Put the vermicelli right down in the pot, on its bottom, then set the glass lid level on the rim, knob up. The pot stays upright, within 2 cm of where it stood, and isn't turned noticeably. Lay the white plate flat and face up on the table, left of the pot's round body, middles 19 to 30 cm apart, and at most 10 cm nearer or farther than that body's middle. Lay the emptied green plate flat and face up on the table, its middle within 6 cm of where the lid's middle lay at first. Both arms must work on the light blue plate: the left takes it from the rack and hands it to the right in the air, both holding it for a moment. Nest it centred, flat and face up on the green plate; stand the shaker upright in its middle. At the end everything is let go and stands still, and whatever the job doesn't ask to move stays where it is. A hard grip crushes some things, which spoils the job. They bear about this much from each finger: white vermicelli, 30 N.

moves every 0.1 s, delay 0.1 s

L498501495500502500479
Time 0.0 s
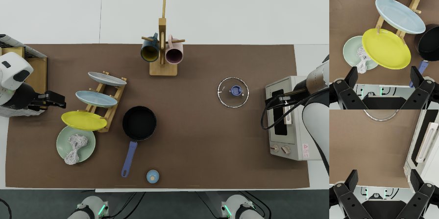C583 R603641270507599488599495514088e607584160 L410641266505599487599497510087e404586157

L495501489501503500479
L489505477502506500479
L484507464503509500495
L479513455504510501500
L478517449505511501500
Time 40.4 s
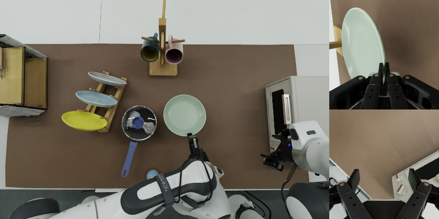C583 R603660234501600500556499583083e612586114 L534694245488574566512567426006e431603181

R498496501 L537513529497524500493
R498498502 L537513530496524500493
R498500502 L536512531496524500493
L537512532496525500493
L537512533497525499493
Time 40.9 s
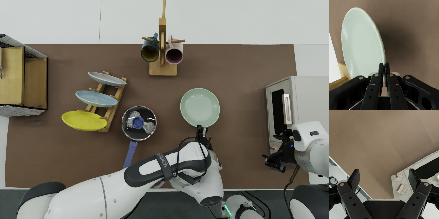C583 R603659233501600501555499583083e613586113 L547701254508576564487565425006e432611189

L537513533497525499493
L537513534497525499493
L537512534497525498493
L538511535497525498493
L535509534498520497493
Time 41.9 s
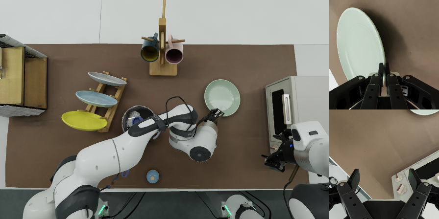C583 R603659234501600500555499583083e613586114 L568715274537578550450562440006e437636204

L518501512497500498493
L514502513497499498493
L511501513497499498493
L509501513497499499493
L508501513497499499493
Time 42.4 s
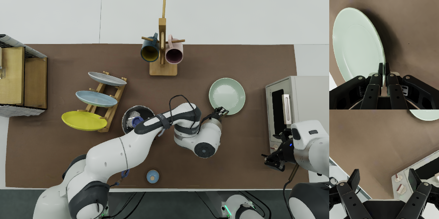C583 R603659234501600500556499583083e613585114 L574718276538578549449563441007e441643204

L507501513497499499493
L507501512497499499493
L507502512497499499493
L506501511497499499493
L504500509497499500492
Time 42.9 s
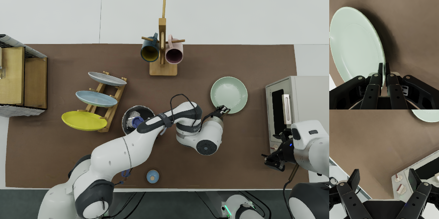C583 R603659234501600500556499583083e613585114 L576719278539578549450563441007e444646204

L502498508497499500492
L500498507497499500492
L500498506497499500492
L499498506497499500492
L499498506
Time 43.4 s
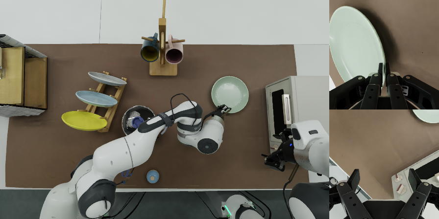C583 R603659234501600500556499583083e613585114 L577719279539578549450562440007e445648203

L499499505498499499514
L499499504499499499510
L499498502499499499510
L501497500
L501495498
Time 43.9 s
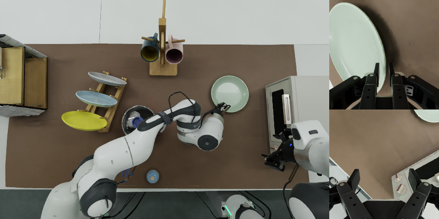C583 R603659234501600500556499583083e613585114 L576720281538579548450561438018e446649203

L502495497
L501496498
L500498499
hold
L498499500
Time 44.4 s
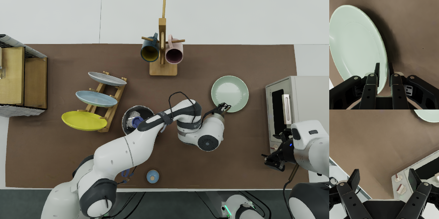C583 R603659234501600500556499583083e613585114 L577719280539579548451561438017e446649203

L498499500
L498499500
hold
hold
hold
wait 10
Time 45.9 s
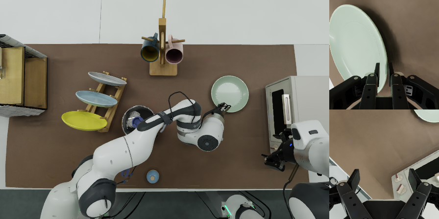C583 R603659234501600500556499583083e613585114 L577719280539579548451561438017e445648204

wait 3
L498496497
L495492493
L489485487
L483478482
L473476483498499501514
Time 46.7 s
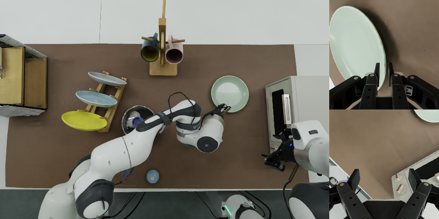C583 R603659234501600500556499583083e613585114 L576717278539579547450561439017e443645204

L465475486497498502514
L457479492494497504514
L451482496492496505500
L450484498492496505500
L451484499492497506500
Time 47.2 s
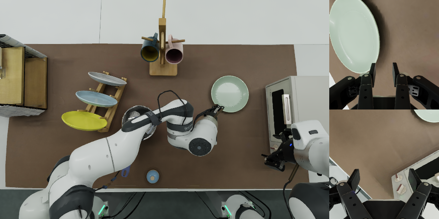C583 R603659234501600500556499583083e613585114 L563709275535583543450556434031e432633205

L452484499492498506500
L454483499491498506500
L455482500491498505500
L455482500492498505500
L455481501492498505500
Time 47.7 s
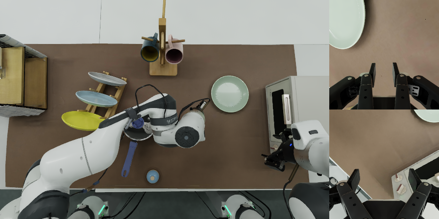C583 R603659234501600500556499583083e613585114 L544704276528590534449544426031e420624204

L456481501492498505500
L456479502492497505500
L457479503492497504500
L457478503492497504500
L457478503492498504500
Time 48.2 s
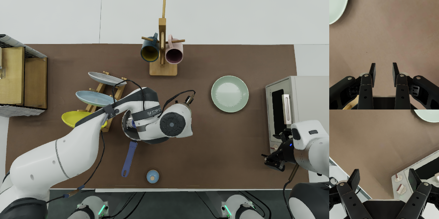C583 R603659234501600500556499583083e613585114 L526699276520595524450531419031e410618202

L457477504493498504500
L458477504493498504500
L458477504493497504500
L459477505492497504500
L459476505492498503500
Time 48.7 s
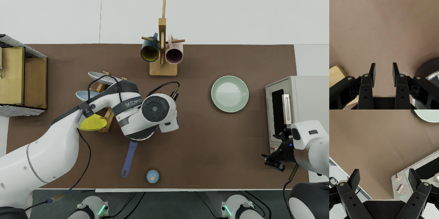C583 R602659234501600500556499583083e613585114 L508694276513598514451518415031e402614199

L459475506492498503500
L459473508493498503500
L460472509493497503500
L461472510493497503500
L461472510493497502500
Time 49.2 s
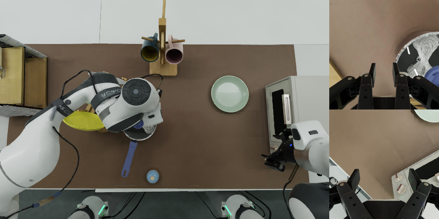C583 R602659234501600500556499583083e613585114 L490689276505600503453505412031e396610196

L461471510492497502500
L461471510492498502500
L461471510492498502500
L462472510493497502500
L461472511493497502500
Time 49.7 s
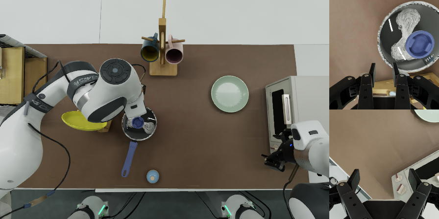C583 R602659234501600500556499583083e613586114 L473683277498600491457491410031e393609194

L460473511493497502500
L459474512492497502500
L459474512492497502500
L460474512492497502500
L461475512493497501500
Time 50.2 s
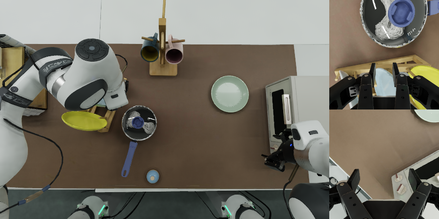C583 R603659234501600500556499583083e613586114 L455676277492598480461478410031e392609194

L462476512493497501500
L462476512493497502500
L463477512492498502500
L468479512493498501500
L479484512495498499500
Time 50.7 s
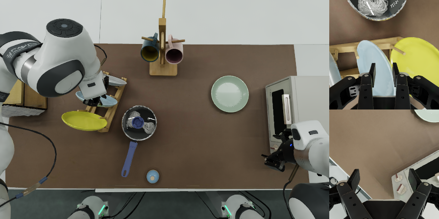C583 R603659234501600500556499583083e613586114 L437669278487594469467466412031e392610195

L484488513495498499500
L487492512495498499500
L489495513496499498500
L491497514497499498500
L492499514498499498500
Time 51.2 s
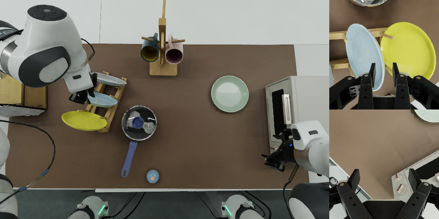C583 R603659234501600500556499583083e613586114 L429664278485592463470460414031e394612197

L494500513
L494500513499500499500
L494500513499500499500
L493500513498500499500
L493500513
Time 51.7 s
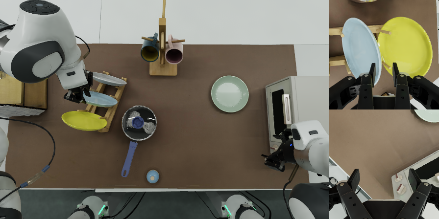C583 R603659234501600500556499583083e613586114 L425662278485590460471457414031e395613199

L496502513
L499503513
L500504512
L501504512
L501504511
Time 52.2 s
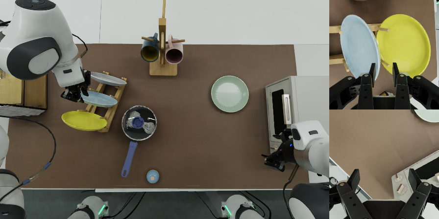C583 R603659234501600500556499583083e613586114 L424662279485590459471456415031e396615200

L500503511
L501503510
L500500509
L499498506
L498496504
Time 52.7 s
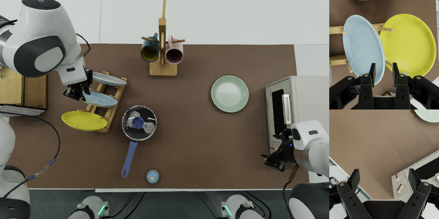C583 R603659234501600500556499583083e613586114 L424664281485590459470456415031e397617202

L497496501
L498496500
L499498499
hold
hold
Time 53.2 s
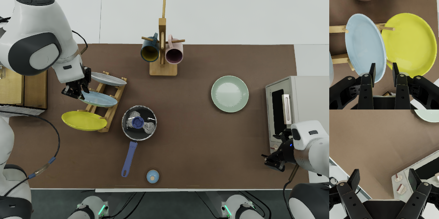C583 R603659234501600500556499583083e613586114 L424663282487590459470457415031e398618202

hold
hold
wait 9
L498505499499499501500
L497508497
L496515494498499501500
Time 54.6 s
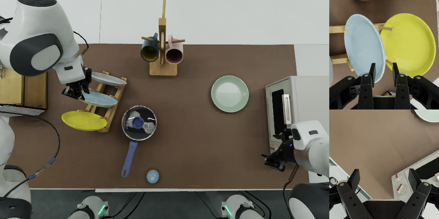C583 R603659234501600500556499583083e613586114 L424663281486590459470456415031e398617202

L496520492497499501500
L498517494
L501516494498498500500
L503513494
L505511494499498499500
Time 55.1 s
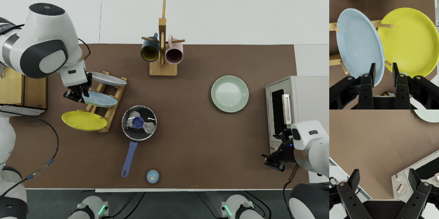C583 R603659234501600500556499583083e613586114 L421669279483588455470452417031e395617202

L505510495
L506507495499497499500
L507507495500497498500
L507507496500497498500
L507508496499497498500
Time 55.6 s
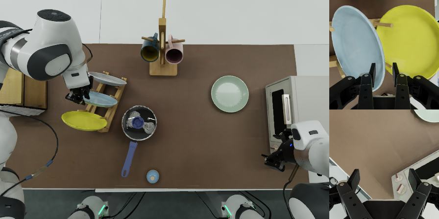C583 R603659234501600500556499583083e613586114 L420673278481587454471450418031e393617201

L508505496500497497500
L509503497500497497500
L509501498500497497500
L509500499500497497500
L509499499501496497500
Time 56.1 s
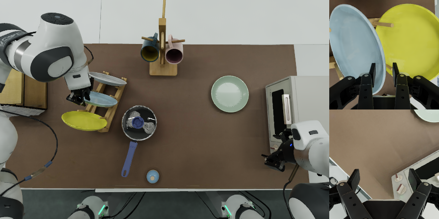C583 R603659234501600500556499583083e613586114 L419674277480586453471449419031e393617201

L509499499501496497500
L507499500501497498500
L504499500
L503500500500499499468
L502500500500500499468
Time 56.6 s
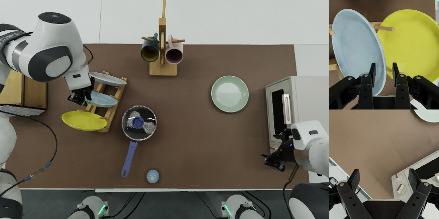C583 R603659234501600500556499583083e613586114 L421674277483587453472450418031e392616201

L501501500500500499469
L500501500500500500485
L500501500500500500492
L500500500500500500492
L500500500500500500492
L500500500
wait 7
R494500499501499500460 L500495499
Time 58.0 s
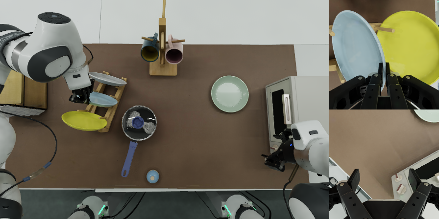C583 R603659234501600500556499583083e613586114 L422674276484587453472451418007e392616200

R488501499502497500460 L499489498
R475501498505494500460 L498475494501500499492
R463502496507491499474 L497462491502500499492
R454501493509489500490 L495452488
R449501490510488500500 L493446486503500500492
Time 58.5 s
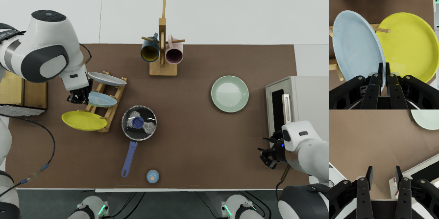C583 R596660235503600505551494586040e613586113 L422669275485588454472452417007e392614199

R448500489510489501500 L493446486
R448500488510489501500 L493447487502501499492
R449500489510489502500 L498451485504504496492
R449500489510489502500 L504456484506506493492
R449501489509489502500 L513473482510510489492
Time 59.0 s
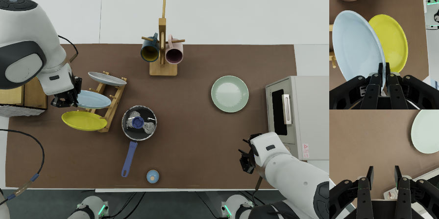C583 R578661234504598518536481591039e614588108 L422651270486590459471457415007e392606191

R449501489509489502500 L520491482513513487492
R449500489509489502500 L523509480515515487492
R449500490509489502500 L521519478515515490492
R464499491506492502500 L509520483511511495492
R465499491506492502500 L504518487510510498492
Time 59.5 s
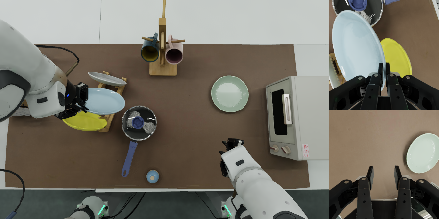C583 R560662232502595531522470593039e615589106 L434647265502597477452481414007e388594173

R477498493504495502500 L504514493509509498492e514483463
R470499492505493501500 L515511493512511493492
R463499492507492501500 L523512493514513489492
R455500492508490500500 L530511491516516485492
R451501492509489500500 L533509489518518482492
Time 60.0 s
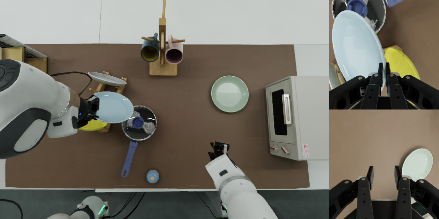C583 R549662231498592538513462592039e614589106 L441657260505599489443493418007e388588158

R450502494509489499500 L535505487518519479492
R449503496509488499500 L536502485519519477492
R448504497508488498500 L536501485519520477492
R448505497508488498500 L536500485519520478493
R447505498508489499500 L536500485519519478492e438533497
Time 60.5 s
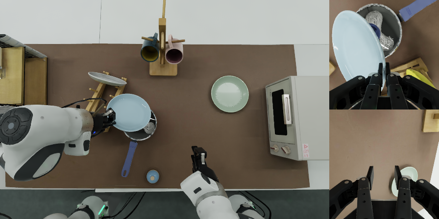C583 R531662228493586550499450586039e612588106 L455667255523597506430521432007e371592152

R446503498507489499500 L536500486519519479493e445533500
R449501500507490499500 L534498487518518481493
R460499502505492499500 L526494492515515484493
R465498505504494500500 L522492496513512486493
R470497506503495500500 L519490500512511488493
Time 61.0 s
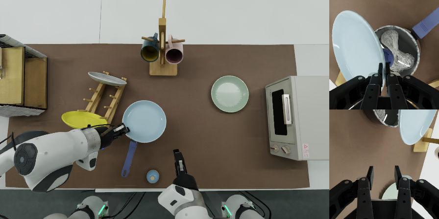C583 R516664225487581558486441580039e608587110 L467673248543588517426546452007e358598151

R472497506503495500500 L518489502511510489493
R474497505503496500500 L517488503510509490492
R476497505502497500500 L516487504509508491493
R480497505 L513486506508507492493
R482497505501498501500 L512485507507507493493
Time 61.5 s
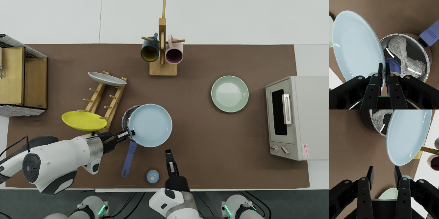C583 R509664225485578561481438576039e605586112 L472676245552583521427556462007e354601151

R482496505501498501500 L511485507507507493493
R482497505501498501500 L511485507507507492493
R482497505501498501500 L512485507508507492493
R484497505 L510484508507506493492
R487496505 L508483508505505494493
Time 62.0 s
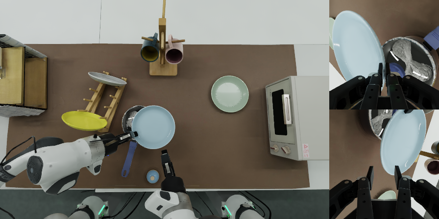C583 R505665225483577562479436574039e603586113 L474678244556580522428561467007e353602153

R489496505 L506482509504504495493
R490496505 L505481511504503496493
R491496505 L505482511504503496493
R491496505 L504482511504503496493
R492497505 L504484510504503497493
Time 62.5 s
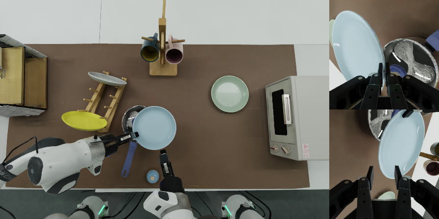C583 R504664225483577562479436573039e603586114 L475677244558578523428562469007e352603153

R494499504 L502488509503502498493
R497500502 L501493505
L500498502e497504503
Le499502502
R503499499 L499502499
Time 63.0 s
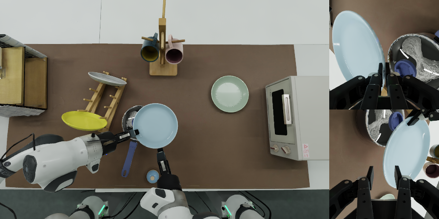C583 R502664227482577561479436574039e602585116 L476673246561575524429566474007e350606155

R503499499
R503499499
R503499499
R503499499
R503499499
